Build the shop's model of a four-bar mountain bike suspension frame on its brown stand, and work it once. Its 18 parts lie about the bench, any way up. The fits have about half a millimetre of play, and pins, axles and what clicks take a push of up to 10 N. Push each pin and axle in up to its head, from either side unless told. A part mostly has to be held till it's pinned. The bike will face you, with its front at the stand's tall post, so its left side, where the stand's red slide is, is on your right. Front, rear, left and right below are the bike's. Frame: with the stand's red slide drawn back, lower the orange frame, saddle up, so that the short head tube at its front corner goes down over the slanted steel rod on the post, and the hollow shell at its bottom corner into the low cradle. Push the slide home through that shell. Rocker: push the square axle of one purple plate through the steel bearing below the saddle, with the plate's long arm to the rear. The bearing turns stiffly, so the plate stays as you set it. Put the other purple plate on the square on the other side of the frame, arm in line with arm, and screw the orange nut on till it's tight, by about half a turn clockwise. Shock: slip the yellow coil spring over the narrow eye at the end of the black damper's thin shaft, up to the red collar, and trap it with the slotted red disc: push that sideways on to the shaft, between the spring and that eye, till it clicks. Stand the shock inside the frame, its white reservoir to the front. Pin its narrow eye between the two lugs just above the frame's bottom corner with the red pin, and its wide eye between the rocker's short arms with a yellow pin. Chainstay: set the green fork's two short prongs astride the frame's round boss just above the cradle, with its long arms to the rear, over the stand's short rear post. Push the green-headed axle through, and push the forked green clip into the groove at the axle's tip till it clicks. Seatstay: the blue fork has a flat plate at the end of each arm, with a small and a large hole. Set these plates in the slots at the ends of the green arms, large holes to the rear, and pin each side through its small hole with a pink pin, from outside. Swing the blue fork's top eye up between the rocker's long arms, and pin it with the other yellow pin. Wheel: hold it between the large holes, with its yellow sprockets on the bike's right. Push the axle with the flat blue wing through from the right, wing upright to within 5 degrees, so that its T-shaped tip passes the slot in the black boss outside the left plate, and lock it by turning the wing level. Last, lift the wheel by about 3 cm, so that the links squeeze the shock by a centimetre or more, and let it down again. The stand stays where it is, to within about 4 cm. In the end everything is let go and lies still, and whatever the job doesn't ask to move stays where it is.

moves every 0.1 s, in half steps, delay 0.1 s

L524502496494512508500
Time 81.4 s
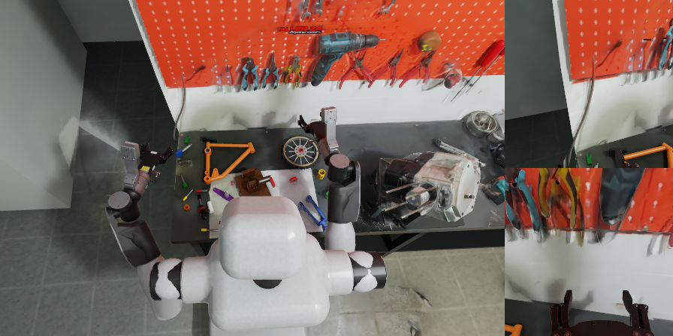C562 R553729432481525595598502519070e570759303 L420729400520522595598500480071e431757276

L549502494487522515500
L558500493483526520500
L559500494485528521500
L556498495485528521500
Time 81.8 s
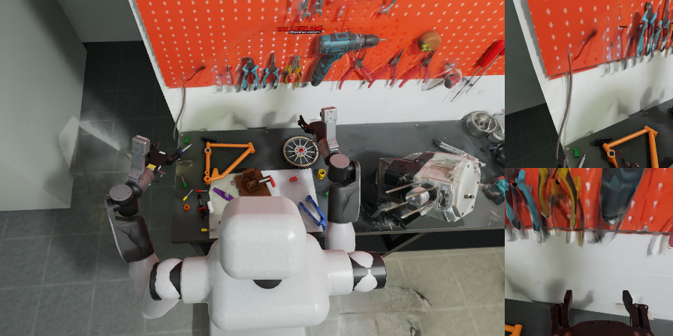C562 R553729432481525595598502519070e570759303 L431730399533536587592508462071e421753278

L558500493485526521500
L556500495486526520500
L558500493486528520500
L555500493485528521500
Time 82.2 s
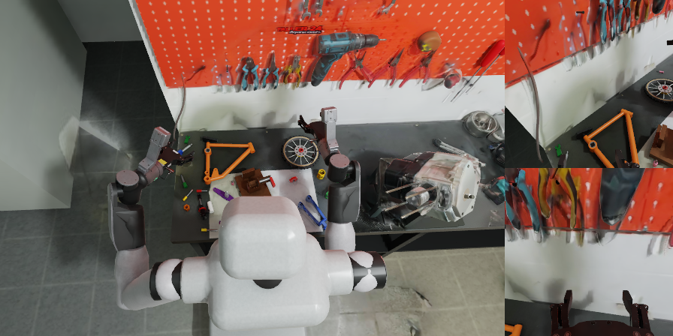C562 R553729432481525595598502519070e570759303 L441730397542548577583514446071e409746283

L556500495483528520500
L555500496485526518500
L552500496486526520500
L554500495485528521500e455420564
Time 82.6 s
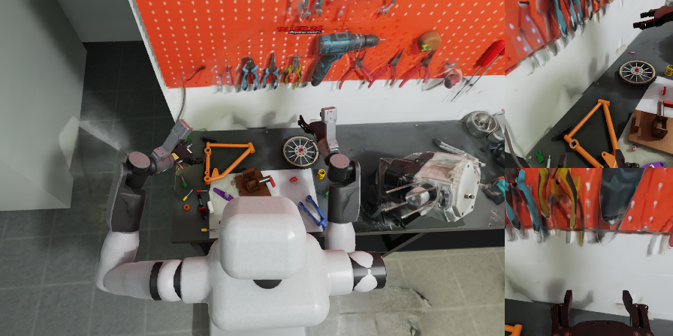C562 R553729432481525595598502519070e570759303 L455731395549565559566517427071e397733296

L554498495485528521500e462414567
L548498498487526523500
L552496496486526520500
L554496498486526520500
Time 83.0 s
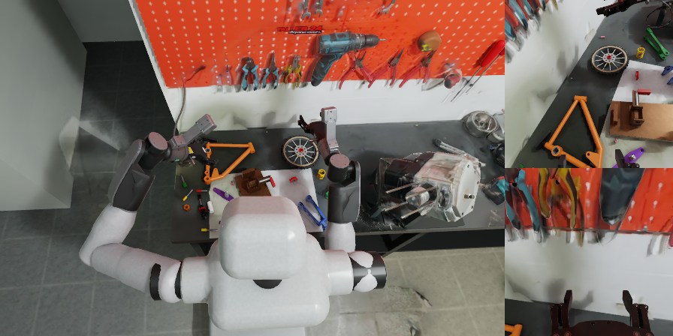C562 R553729432481525595598502519070e570759303 L466732393549578540547515413071e393718310

L557496498486526520500e508422574
L557496498486526520500e515418572
L550494500488526521500
L551496498489524517500
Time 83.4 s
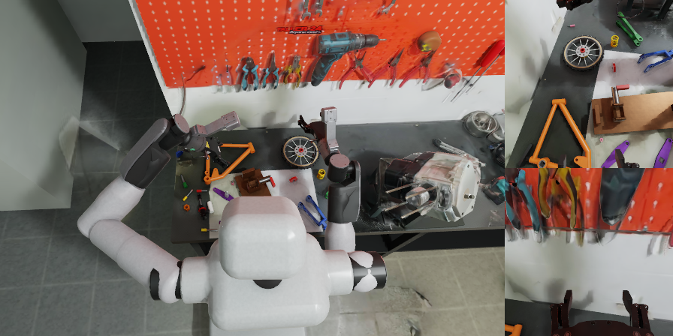C562 R553729432481525595598502519070e570759303 L478732392543588521527509404071e396703325

L544496500490520515500
L533498501491516514500
L516496503496510507500
L514498501498508506500
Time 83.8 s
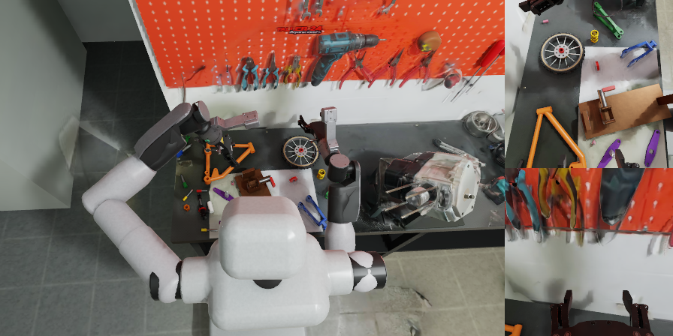C562 R553729432481525595598502519070e570759303 L485732391538592510515505401071e402692334

L517500498495508506500
L517500498495508506500
L513498500498508506500
L514498499498508506500
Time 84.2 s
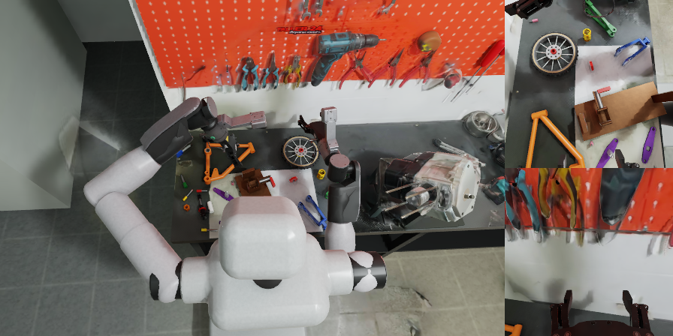C562 R553729432481525595598502519070e570759303 L488732391535593506510502401071e405687336

L514500499496506505500e517462511
L513500500496506505500e518460510
L505498504501504506500
L502498504
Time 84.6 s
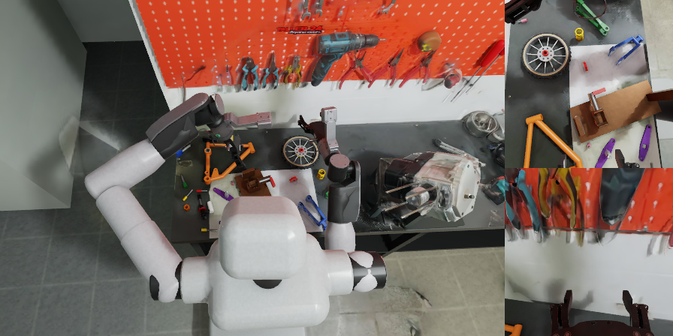C562 R553729432481525595598502519070e570759303 L491732390533595502506500400071e408681338

hold
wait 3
L472508500502502504500
L442514501501502508500
L426518498500500510500
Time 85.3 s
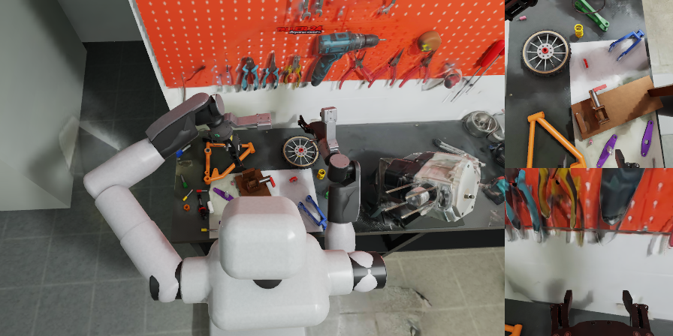C562 R553729432481525595598502519070e570759303 L486734391529596502504501400071e406679337

L454510499501500506500e479472478
L453512497502500504500e479472475
L436516499502502507500
L426520498501500506500
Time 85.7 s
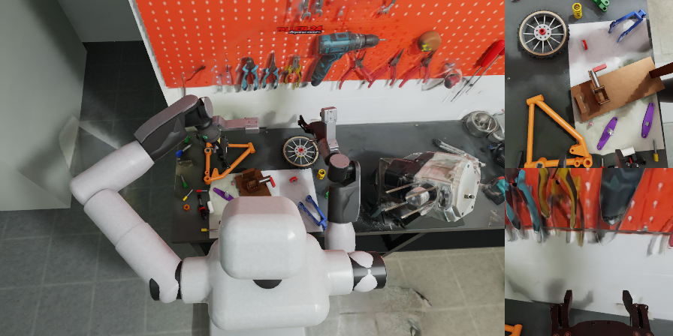C562 R553729432481525595598502519070e570759303 L474737391525597503503502400071e401675332

L454512499
L454512496e482482475
L440516494499500502500e478480467
L423520496
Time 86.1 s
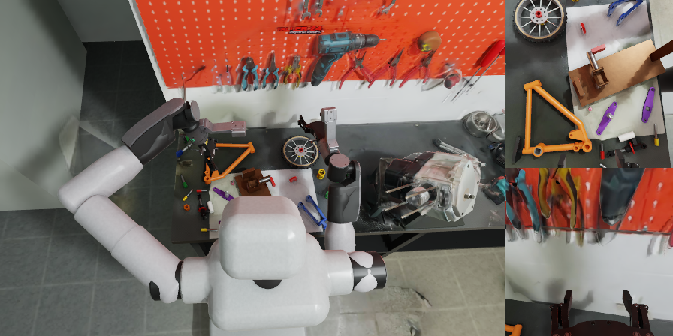C562 R553729432481525595598502519070e570759303 L463740390524597503502502400071e397674326

L454512496
L455512494497498497500
L441516493e480490468
L429520495498496499500e479488462
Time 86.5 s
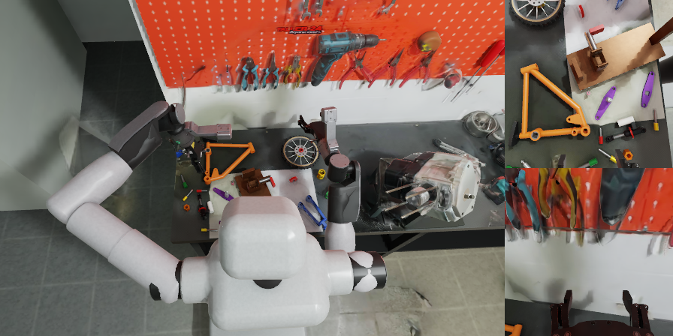C562 R553729432481525595598502519070e570759303 L452743389525597501502501400071e393674321

L450512498
L463510498500496497500
L466510498
L463512498498496496500e491492482
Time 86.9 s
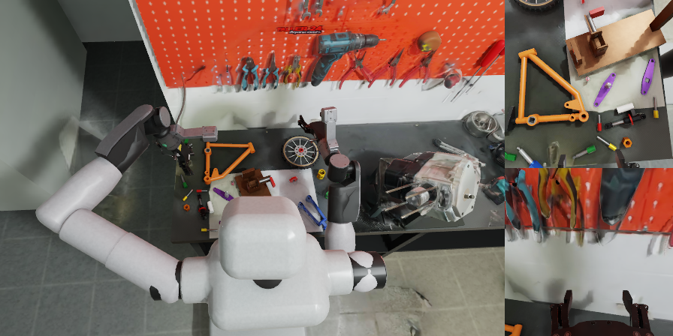C562 R553729432481525595598502519070e570759303 L444745389525597502503501400071e390673316

L471512497e496486486
L474506500
L483504499
L483504499500500497500
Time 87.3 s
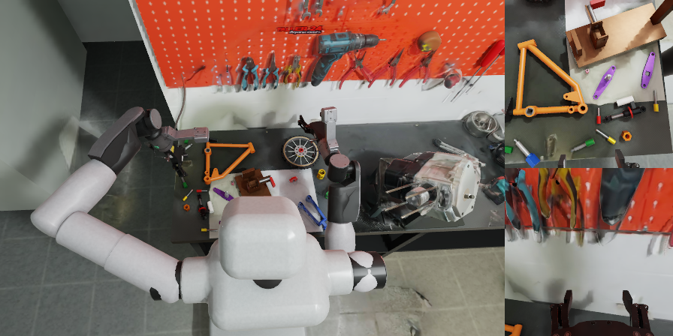C562 R553729432481525595598502519070e570759303 L439747388527596502505500400071e389672314

L483504499
L484506497e501484493
L485508496498498499500e501482493
L487502500
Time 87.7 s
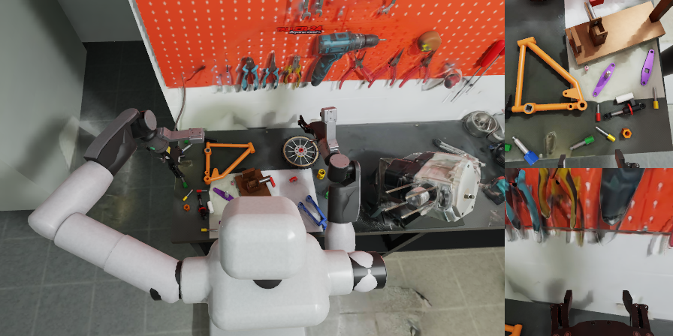C562 R553729432481525595598502519070e570759303 L436748388528596501505500400071e389672313

L496498502
hold
hold
hold
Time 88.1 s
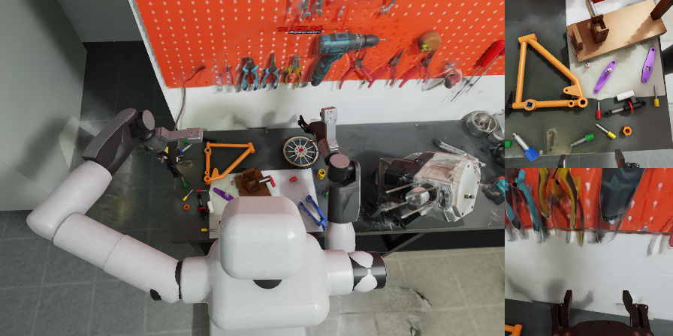C562 R553729432481525595598502519070e570759303 L435748388528596501505500400071e390670314

hold
L517514520505498507500
L534528541508498512500
L541532539507500514500
L539532540507498514500
L543532546509500515500
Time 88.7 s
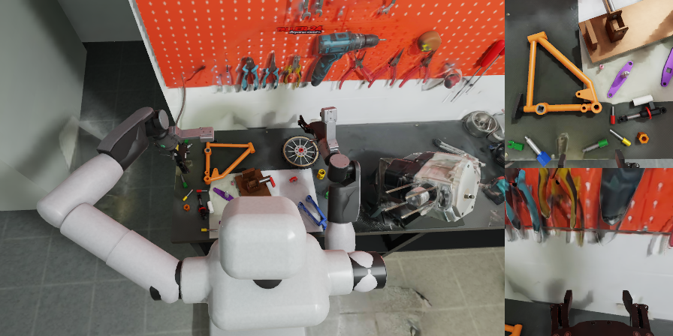C562 R553729432481525595598502519070e570759303 L442754397519598509508507401071e394670321

L541530542508500512500
L541532542508500512460
L541534544510500510460
L542532540508502509468
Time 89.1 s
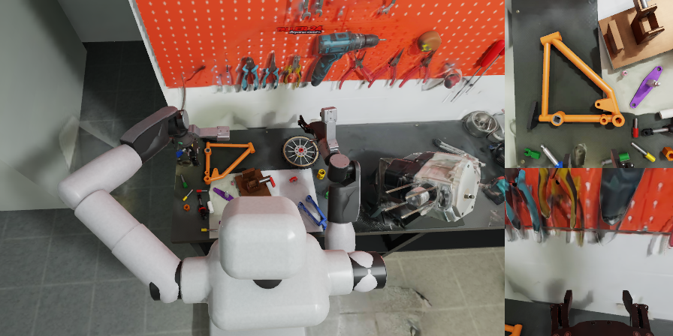C562 R553729432481525595598502519070e570759303 L450760407510598516507516401040e402670331

L539532540508502509486
L543532546511502509495
L541532542511502509500
L538532542509502508500
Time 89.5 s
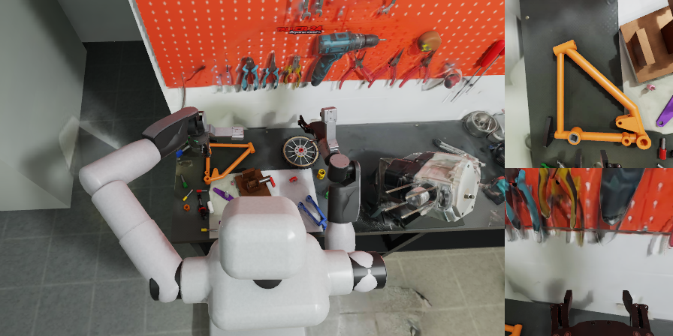C562 R553729432481525595598502519070e570759303 L457765415505597522505522403027e410673338

L540532543509502508500
L537530541509502505500
L523520522506502502500e520528517
L516516518503502503500e514526511
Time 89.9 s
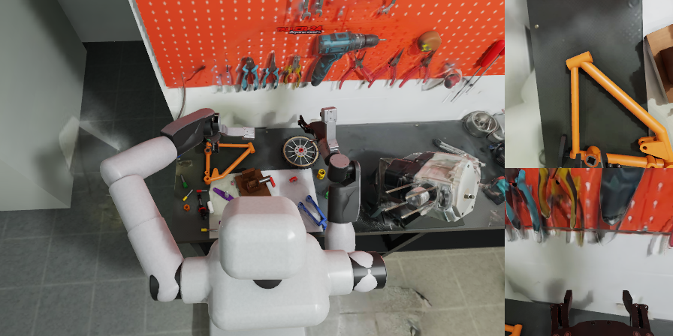C562 R553729432481525595598502519070e570759303 L465771424500595530502530405027e419678345

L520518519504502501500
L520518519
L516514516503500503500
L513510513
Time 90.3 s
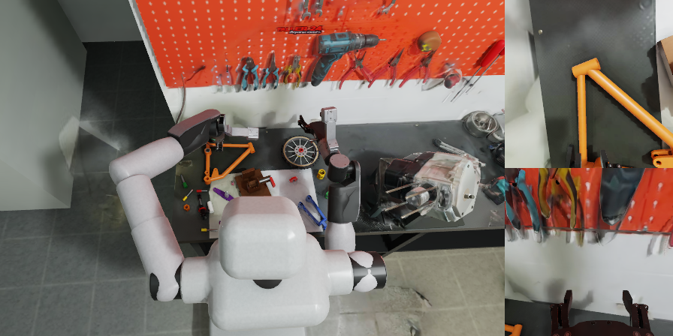C562 R553729432481525595598502519070e570759303 L468773428499595532501532405027e422681347

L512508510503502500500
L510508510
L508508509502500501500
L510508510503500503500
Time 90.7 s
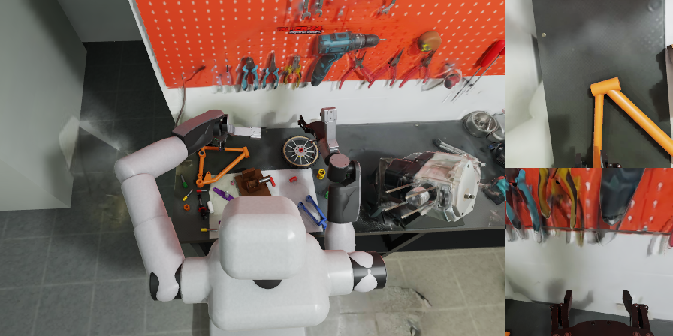C562 R553729432481525595598502519070e570759303 L470775430499594534500534406027e424683348

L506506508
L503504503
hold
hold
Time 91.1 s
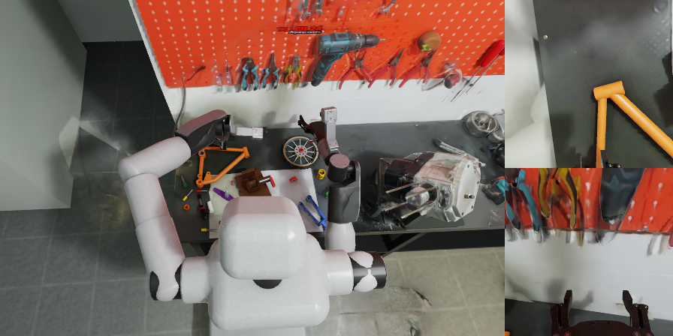C562 R553729432481525595598502519070e570759303 L471776431499594534500534406027e425683349

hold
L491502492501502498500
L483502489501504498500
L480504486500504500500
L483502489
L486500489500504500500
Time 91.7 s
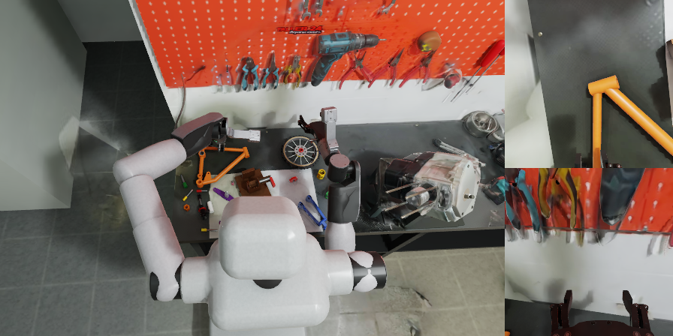C562 R553729432481525595598502519070e570759303 L468776429500594535498535406027e422683347

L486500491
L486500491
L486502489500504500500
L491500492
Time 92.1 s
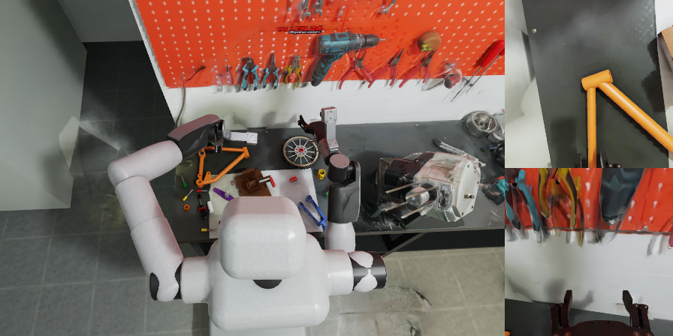C562 R553729432481525595598502519070e570759303 L466776427501594535495535407027e419683346

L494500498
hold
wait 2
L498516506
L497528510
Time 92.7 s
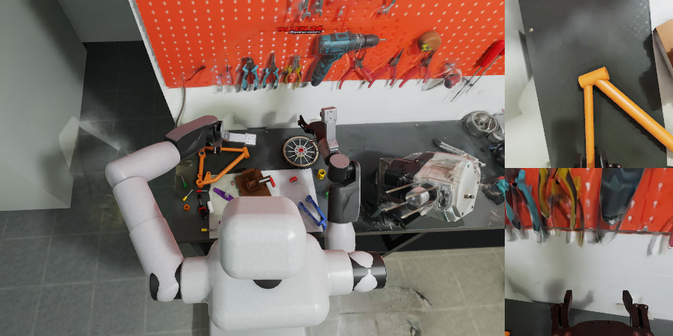C562 R553729432481525595598502519070e570759303 L465777427501594535495535407027e419683346

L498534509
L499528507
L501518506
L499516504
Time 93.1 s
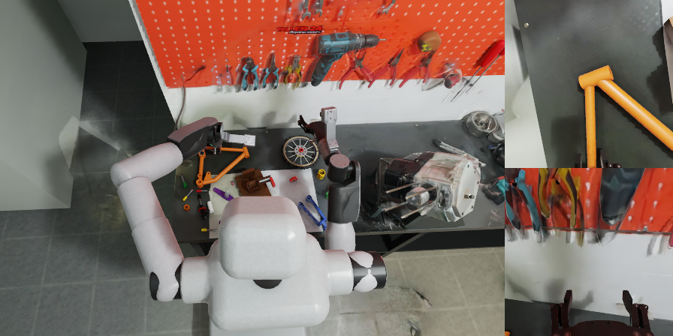C562 R553729432481525595598502519070e570759303 L465782429501594535495535407027e421686347

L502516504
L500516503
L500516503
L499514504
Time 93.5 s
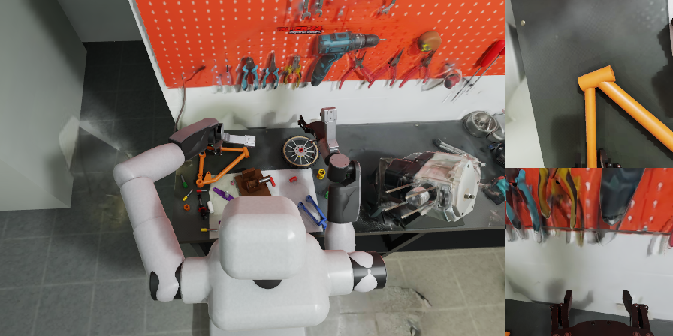C562 R553729432481525595598502519070e570759303 L465785430501594535495535407027e422688347

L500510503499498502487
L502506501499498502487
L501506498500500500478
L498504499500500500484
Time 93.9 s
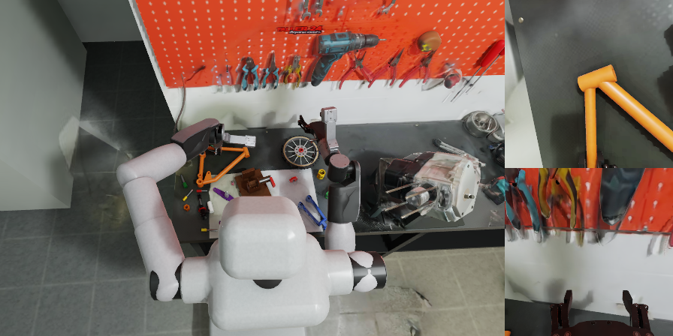C562 R553729432481525595598502519070e570759303 L465786431500594535495535407015e423689348

L500502497500500500487
L500502497500500500487
L500504497500500500487
hold
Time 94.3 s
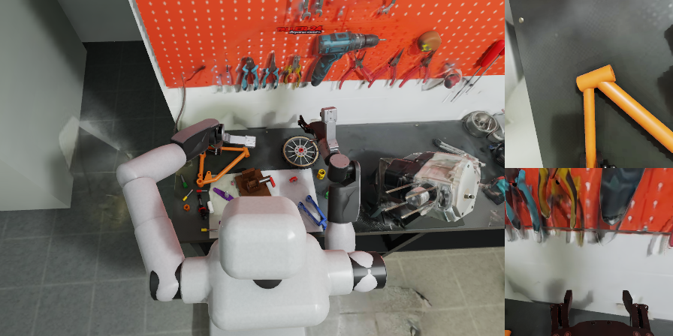C562 R553729432481525595598502519070e570759303 L465786431500593536495536407014e422688348

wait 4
L501472496
L501440496500502500490
L520414488513508490490
L535406477525514482490
L540416461526518478490
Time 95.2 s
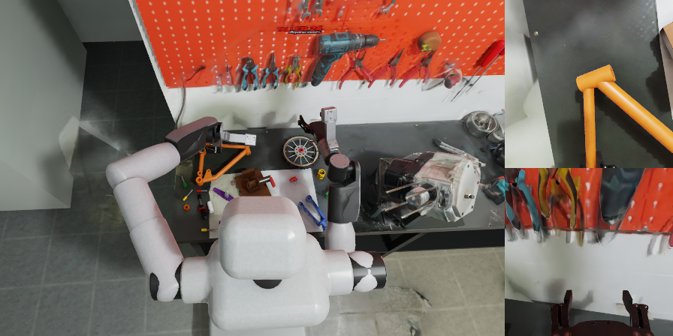C562 R553729432481525595598502519070e570759303 L469773427508590543492543410014e414683343

L539420459526518478490e419500441
L536428460526518478490e426510439
L537432458526518475490
L533440457525518476490
